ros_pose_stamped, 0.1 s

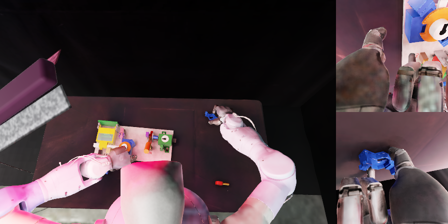R 561 -294 10, 12 24 -96, -88 48 1, 47, tips -56 -61 201, -52 -118 202, -28 -74 101, -8 -76 93, 11 -84 84. L 330 168 74, 26 7 -96, 57 -82 10, 65, tips -56 58 198, -55 136 198, -28 79 96, -7 80 91, 12 87 82. Camera 74 -35 1201, 41 -1 -91, -3 -100 0
right_pose: {position: {x: 0.5614, y: -0.2943, z: 0.0103}, orientation: {x: -0.506, y: 0.852, z: 0.073, w: 0.116}}
right_gripper: {position: 0.0466}
right_thumb: {thumb_x: -0.0557, thumb_y: -0.0610, thumb_z: 0.2010}
right_index: {index_x: -0.0525, index_y: -0.1183, index_z: 0.2020}
right_middle: {middle_x: -0.0282, middle_y: -0.0745, middle_z: 0.1009}
right_ring: {ring_x: -0.0084, ring_y: -0.0761, ring_z: 0.0927}
right_little: {little_x: 0.0112, little_y: -0.0840, little_z: 0.0838}
left_pose: {position: {x: 0.3296, y: 0.1677, z: 0.0736}, orientation: {x: 0.943, y: 0.303, z: 0.138, w: 0.007}}
left_gripper: {position: 0.0652}
left_thumb: {thumb_x: -0.0563, thumb_y: 0.0582, thumb_z: 0.1976}
left_index: {index_x: -0.0552, index_y: 0.1360, index_z: 0.1977}
left_middle: {middle_x: -0.0277, middle_y: 0.0788, middle_z: 0.0963}
left_ring: {ring_x: -0.0069, ring_y: 0.0803, ring_z: 0.0908}
left_little: {little_x: 0.0124, little_y: 0.0867, little_z: 0.0821}

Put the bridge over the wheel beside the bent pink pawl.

right_pose: {position: {x: 0.5627, y: -0.2926, z: 0.0103}, orientation: {x: -0.506, y: 0.851, z: 0.073, w: 0.120}}
right_gripper: {position: 0.0364}
right_thumb: {thumb_x: -0.0542, thumb_y: -0.0644, thumb_z: 0.2004}
right_index: {index_x: -0.0508, index_y: -0.1143, index_z: 0.2012}
right_ring: {ring_x: -0.0084, ring_y: -0.0759, ring_z: 0.0928}
left_pose: {position: {x: 0.3293, y: 0.1679, z: 0.0735}, orientation: {x: 0.943, y: 0.302, z: 0.138, w: 0.006}}
left_gripper: {position: 0.0667}
left_thumb: {thumb_x: -0.0562, thumb_y: 0.0584, thumb_z: 0.1976}
left_index: {index_x: -0.0550, index_y: 0.1355, index_z: 0.1977}
